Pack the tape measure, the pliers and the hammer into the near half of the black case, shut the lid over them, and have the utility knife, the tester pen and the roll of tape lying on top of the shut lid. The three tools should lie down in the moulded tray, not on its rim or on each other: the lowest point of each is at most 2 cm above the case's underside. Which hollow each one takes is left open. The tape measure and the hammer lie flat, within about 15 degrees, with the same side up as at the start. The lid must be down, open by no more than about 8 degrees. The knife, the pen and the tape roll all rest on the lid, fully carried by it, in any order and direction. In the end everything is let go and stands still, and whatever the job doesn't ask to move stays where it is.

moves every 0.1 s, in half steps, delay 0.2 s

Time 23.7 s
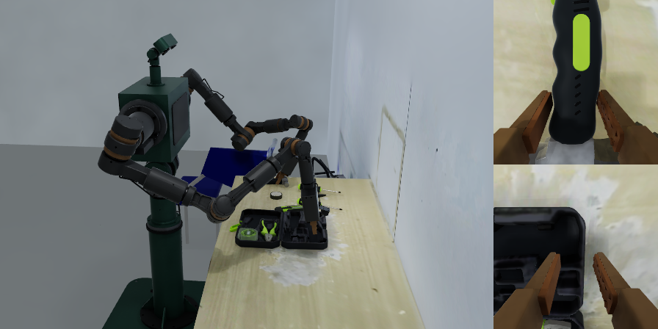C520 R558696622517598499488501401025e483662595 L534709766457590497494500600034e505666809

L491418455502486496490
L481436417503472494490
L472466390501464492490
L467488375501456492490
L463498375499454494490
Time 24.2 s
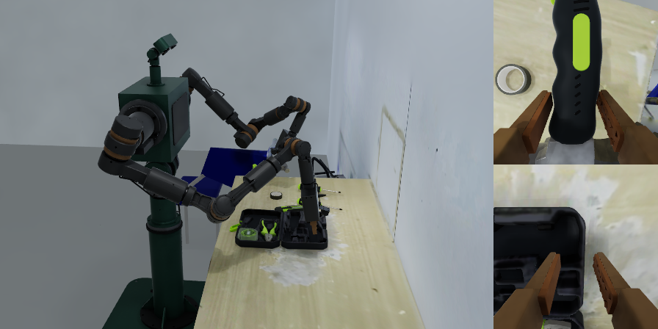C520 R558696622517598499488501401025e483662595 L532690751463592492474498596034e507663799

L463498373498458496490
L463500373498458498490
L465500373498456498490
L463500375498456500490
L461498373496456500490
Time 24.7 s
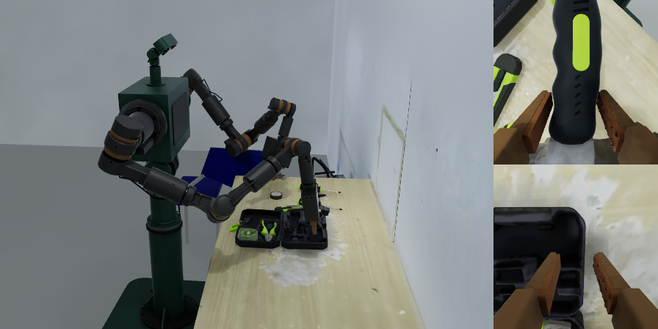C520 R558696622517598499488501401025e483662595 L523690717473594477434499575034e499668779

L463498373494458503490
L460500371494456505490
L464502383492452505490
L467506391490452505490
L474512422496474504490
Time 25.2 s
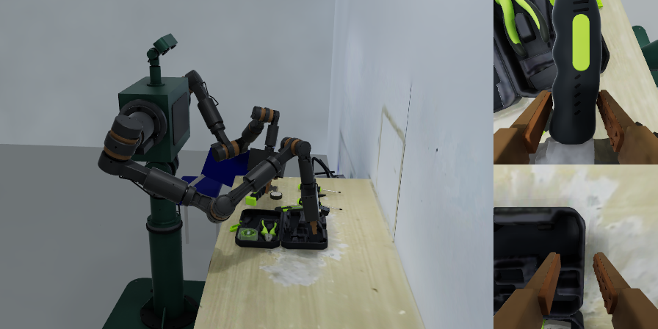C520 R558696622517598499488501401025e483662595 L514690683485592464407500537034e488670760

L481514452
L494508479
L498500496
hold
hold
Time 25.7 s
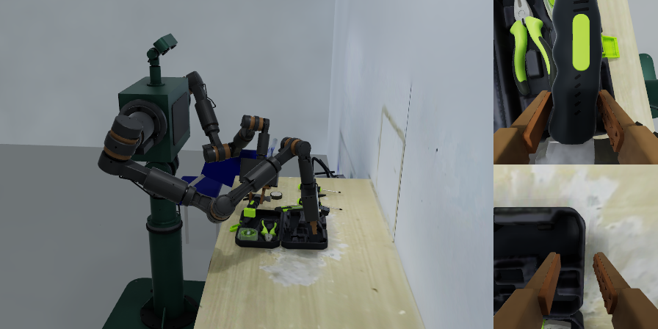C520 R558696622517598499488501401025e483662595 L510693671488591461404499527034e482671753

L504522500498502500490
L508544501
L504550502
L502552502
L500542502
L498530502
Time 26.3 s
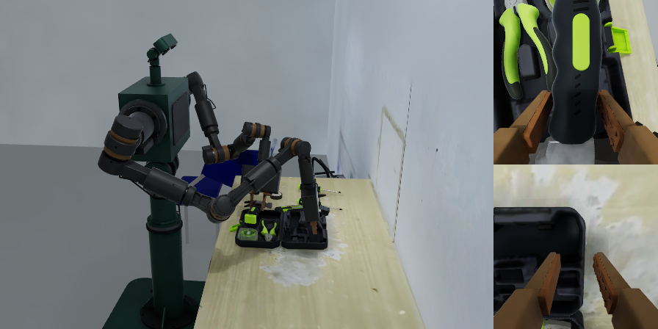C520 R558696622517598499488501401025e483662595 L511703671488591460404499527034e481674755

L498514500500502500514
L500504500500502500505
hold
hold
hold
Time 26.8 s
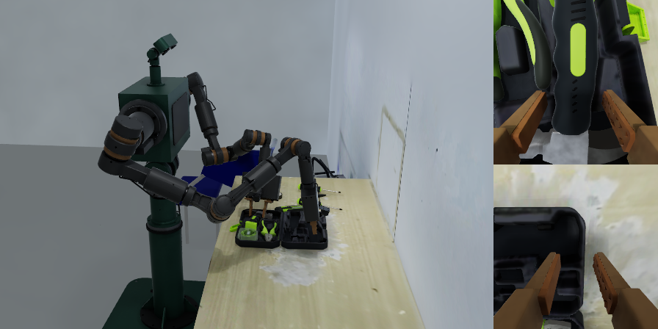C520 R558696622517598499488501401025e483663595 L511707671487591460404499528040e480676757

hold
R502518496 L500478500
R503538492 L498456500
R501548494 L503430510500496500500
R500552498 L508414521
R500542500 L524440560508468501507
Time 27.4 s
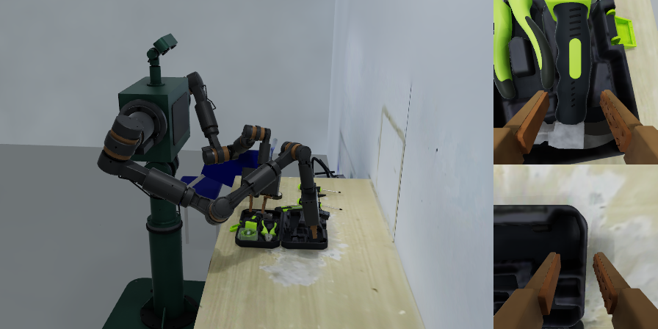C520 R558703621517598500488502401025e482665595 L511698672487591460404498527040e481674756

R498530498 L536474597517438504507
R498514498498500500495e493512513 L535492609515434505509
R500502500498500500495e497508514 L538498613510434503506
R501500506502500500493 L538502615508434501509
R500500500502500500493 L538502615506436499507
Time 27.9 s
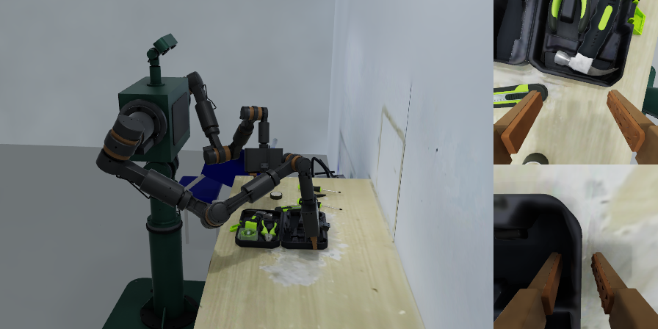C520 R559709620518598498488500401021e479668595 L518689693501594467401496483051e481675758

R500500500500500500493 L538508613504432498510
R500500500500500500494 L537512607504426496507
R500500500500500500495 L527528590502446496506
R500500500500500500495 L522542574500466496500
R498500500500500500495 L513546547500482500500
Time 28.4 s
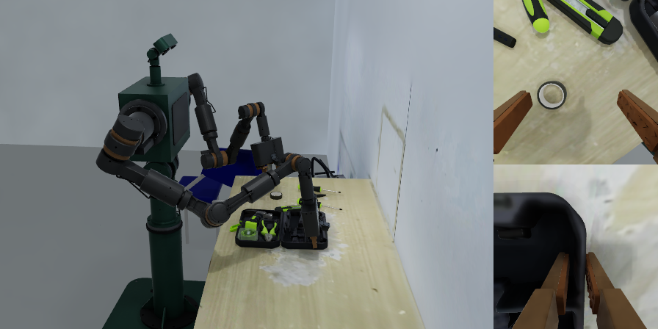C520 R559709620518598498488500401008e479668596 L530692725522595480434500424069e477684767

R500500500500500500495 L504544520
R500502500500500500495 L501524508
R500500500500500500495 L498506502
R500500500500500500506
hold
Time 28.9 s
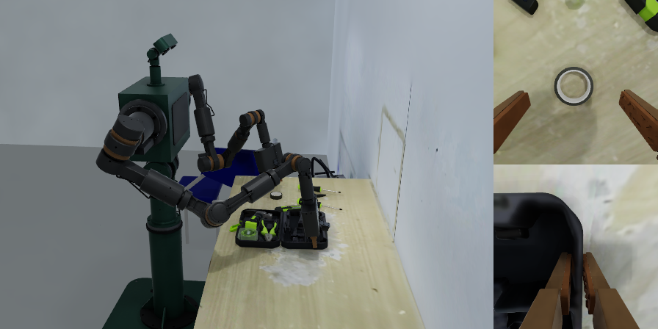C520 R559709620518598498488500401007e479669596 L532700732524595482441499419070e473690774

R500490500499500490500
R500482502498500480500
R496468502497500468500
R494456501495500456500
R490454501495500452500
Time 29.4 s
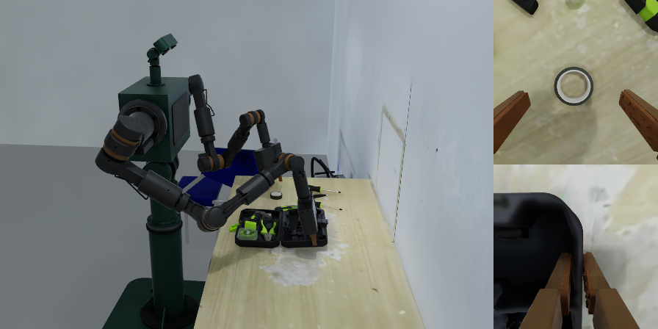C520 R558705621532595497488501401007e473674593 L532700732524595482441499419070e473690774

R484456502495500452500
R478458502495500452500
R474462503493500452500
R470462503493500452500
R466468504495500454500e408544481
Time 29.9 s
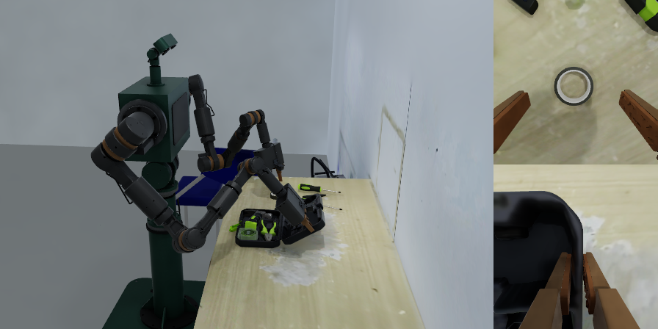C520 R555692621572569492488501401008e455687586 L532700732524595482441499419070e473690774

R462470504495498452500e400542482
R458476502493500454500
R456480503493500456500
R456486505494500458500
R466492504495500468500
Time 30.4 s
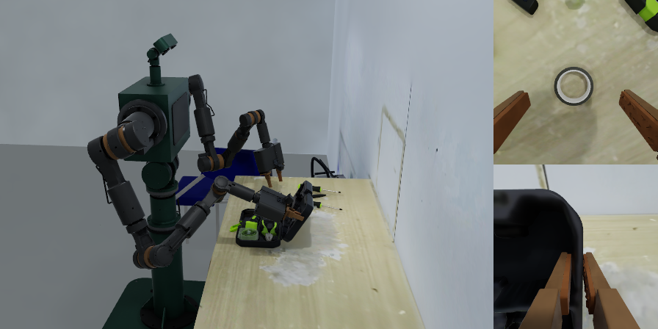C520 R546682622595528490489501401008e432696580 L532700732524595482441499419070e473690774

R476500502498500480500
R490500501499500490514
R498502500500500500514
R500500500500500500508
hold
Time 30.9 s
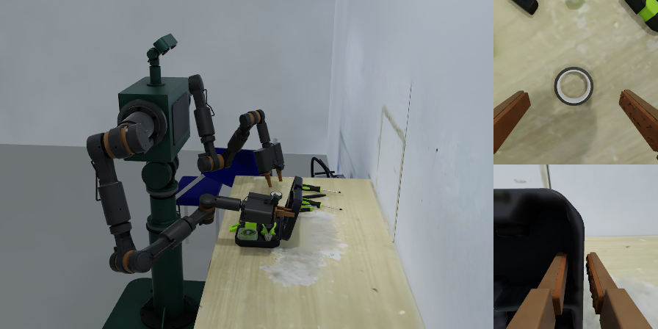C520 R541681623599511489489501401021e419698577 L532700732524595482441499419070e473690774

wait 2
R478494502
R456486505
R479462510502500524500
R507442511505500546500
R526420521511498551500
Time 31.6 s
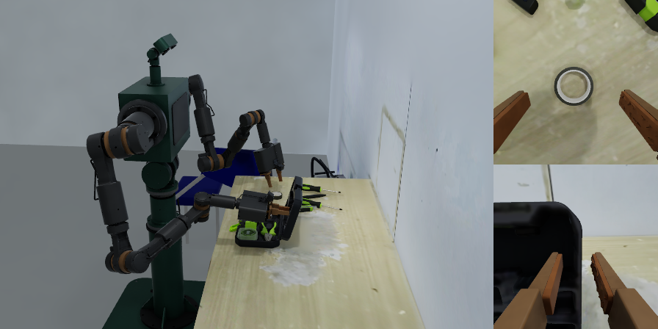C520 R535678623597521487487498401021e426696582 L532700732524595482441499419070e473690774

R538420518510500555500
R553446527510498555500
R567474527508498555500
R569498527508500559500e622396576
R573508527508500559500e601390562
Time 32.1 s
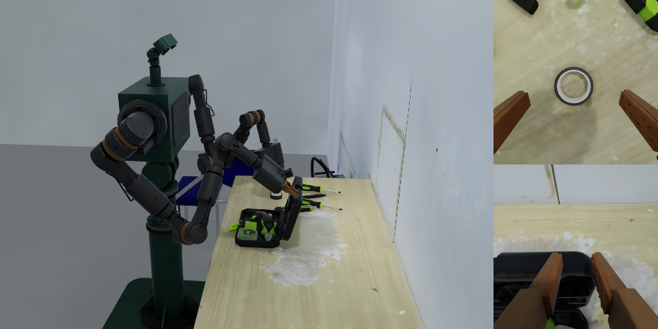C520 R546666628571570492489500401021e464683605 L532700732524595482441499419070e473690774

R547532531508500554500
R523548526505502550500
R488544521504500536500
R461534516502500522500
R451512513501500510500
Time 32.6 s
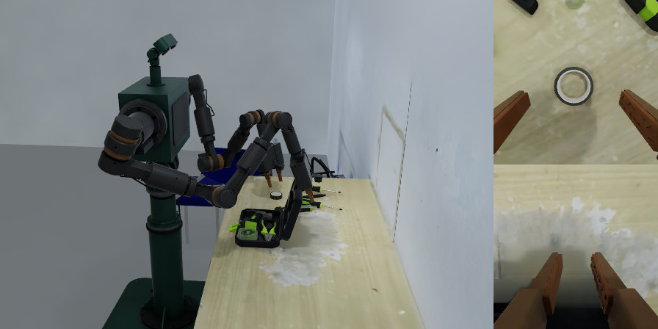C520 R555675635530595496489500401021e483664617 L532700732524595482441499419070e473690774

R446488508
R429482509
R415480513
R409492514
R407504514
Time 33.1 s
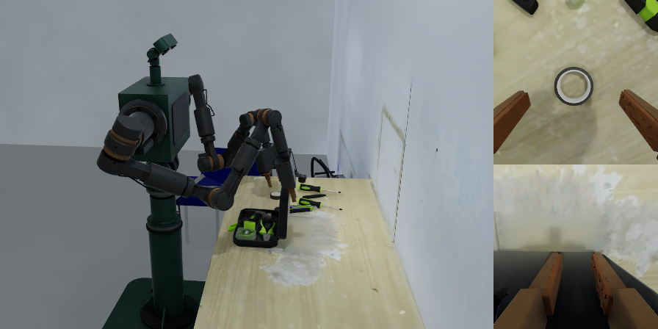C520 R537673637526597497489500401021e478669621 L532700732524595482441499419070e473690774

R407520514
R409530512
R415546513
R423558512
R433568509
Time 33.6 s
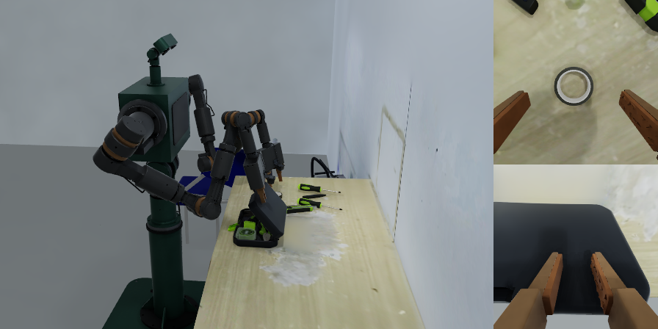C520 R512680641526596497489500401021e465680626 L532700732524595482441499419070e473690774

R442574506
R460560502e431542495
R476542500e452526499
R482532504
R488526501
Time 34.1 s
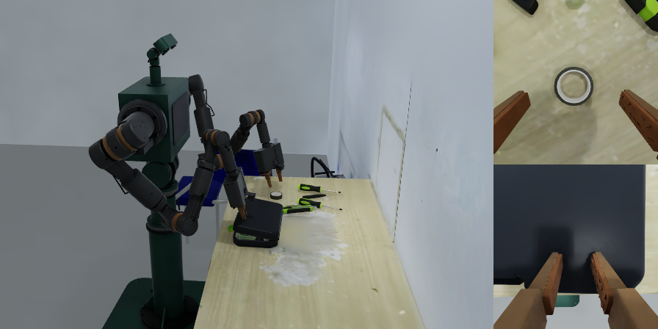C520 R499695643526597498489500401021e448692626 L532700732524595482441499419070e473690774

R494514501
hold
hold
hold
R502476496 L504522500
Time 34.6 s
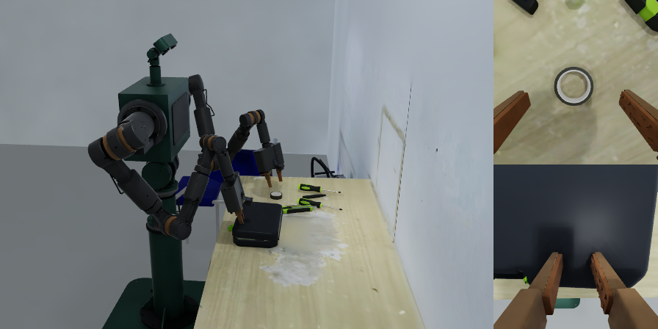C520 R498698643527596498489501401021e445694625 L532700732524595482441499419070e472690774

R501452492 L506544499
R510436465502500500509 L502552502
R520426438502500500509 L500552502
R528448405500502498522 L498542502
R532476382500500498519 L498530502
R530492378500502500526 L498514500500500500460
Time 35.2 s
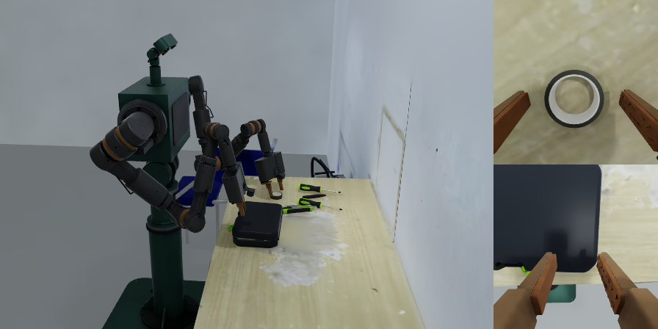C520 R501684629525597498489501401039e457688621 L533711731524595481441499419070e468694778

R528498382500502500516 L498504500500500500460
R519498414500502500514 L500500500500500500460
R512500442500502498506e502496427 L500500502500500500460
R507500473e499498450 L500500502500500500460
R501500490 L500500500500500500460
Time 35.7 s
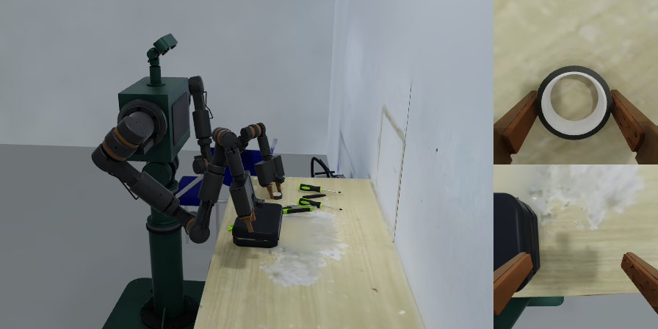C520 R507683604525597499490501401071e463686604 L532713731524595482441499419050e467695779

hold
hold
L500478500
L500456500
L501422494
L499398492
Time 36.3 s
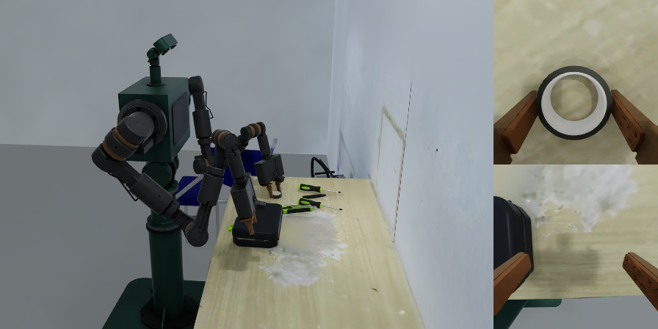C520 R507683602525597497489500401071e463686599 L532710733524596483441500419050e469693777

L485412455500520500490
L470434421502540502490
L457462396502556502490
L450484383502568502490
L443494379502568502490
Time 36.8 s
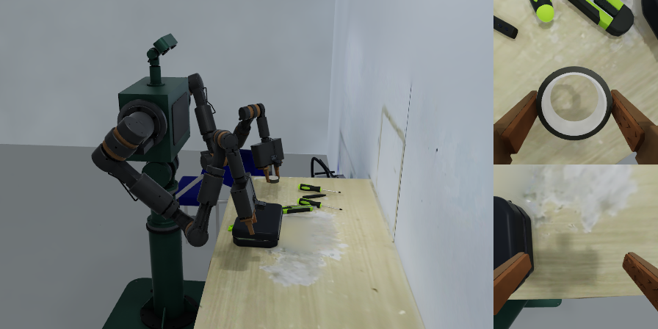C520 R507683602525597497489500401071e463686599 L527691721518596479425500433050e477683766

L445498379500566500490
L446500383496572500490
L448502389494576501490
L461514416496546498490
L474524442498518498490
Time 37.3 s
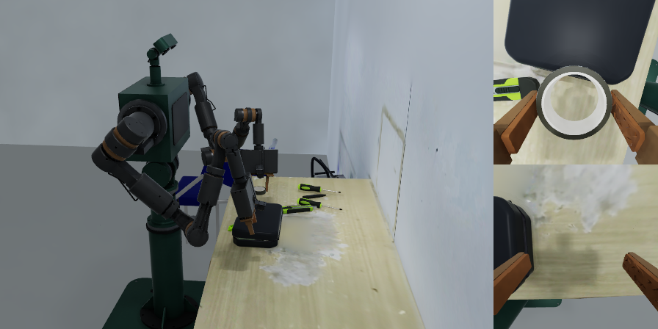C520 R507683602525597497489500401071e463686599 L510691685497595470400498505050e480675756

L485530471500508500490
L497530494e479514496
L500518500500500500514e479510492
L496506500500500502507
hold
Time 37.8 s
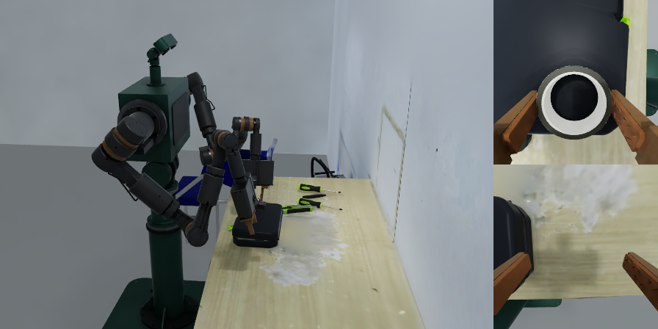C520 R507683602525597497489500401071e463686599 L507697677496595470401500513053e478674752

hold
hold
hold
L502476502
L506452501
L525450509504474500500
